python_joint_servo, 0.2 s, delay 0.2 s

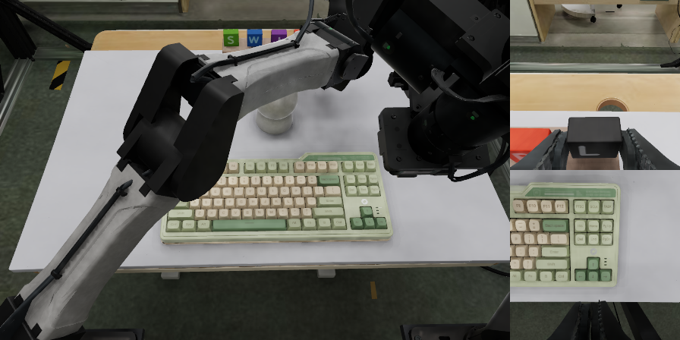R joints 42 72 69 -73 12 40, 202 -154 181, 31 0 -95, 1 -100 0, 0. L joints -46 150 132 -16 -42 -24, 538 -115 120, 91 1 -41, 1 -100 0, 29. Camera -47 36 550, 54 -2 -84, -2 -100 1
right.servo_j([0.732, 1.250, 1.198, -1.277, 0.211, 0.695])
right.gripper.move(0.000)
left.servo_j([-0.811, 2.611, 2.302, -0.279, -0.738, -0.420])
left.gripper.move(0.029)

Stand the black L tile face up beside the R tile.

left.servo_j([-0.811, 2.636, 2.268, -0.224, -0.734, -0.426])
left.gripper.move(0.019)
